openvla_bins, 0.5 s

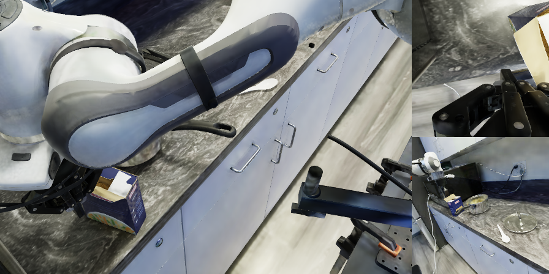R -203 114 652, 2 67 74, 72 -52 45, 0. Camera 699, 0 -67 -75

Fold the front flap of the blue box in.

144 95 144 128 128 128 0
